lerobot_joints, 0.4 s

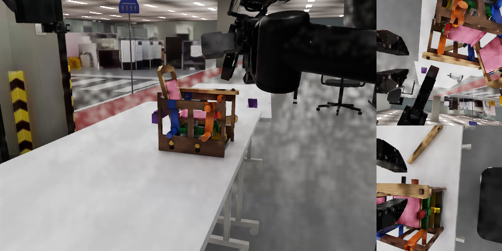R joints -72 -56 93 -133 41 -10 80, 334 -128 207, 26 0 -97, -2 100 0, 50. L joints 19 23 -5 -124 126 56 42, 258 -16 235, 23 -88 -41, 16 -38 91, 26. Camera 174 842 318, 27 -92 -27, -96 -28 0
{"right_j1.pos": -71.6, "right_j2.pos": -55.6, "right_j3.pos": 92.8, "right_j4.pos": -132.7, "right_j5.pos": 40.7, "right_j6.pos": -10.1, "right_j7.pos": 80.1, "right_grip.pos": 52, "left_j1.pos": 19.1, "left_j2.pos": 22.9, "left_j3.pos": -4.8, "left_j4.pos": -124.3, "left_j5.pos": 125.6, "left_j6.pos": 56.0, "left_j7.pos": 42.2, "left_grip.pos": 27}

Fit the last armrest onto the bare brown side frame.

{"right_j1.pos": -76.6, "right_j2.pos": -60.9, "right_j3.pos": 90.7, "right_j4.pos": -124.3, "right_j5.pos": 40.5, "right_j6.pos": -34.4, "right_j7.pos": 69.1, "right_grip.pos": 36, "left_j1.pos": 19.1, "left_j2.pos": 22.9, "left_j3.pos": -4.8, "left_j4.pos": -124.3, "left_j5.pos": 125.6, "left_j6.pos": 56.0, "left_j7.pos": 42.2, "left_grip.pos": 27}
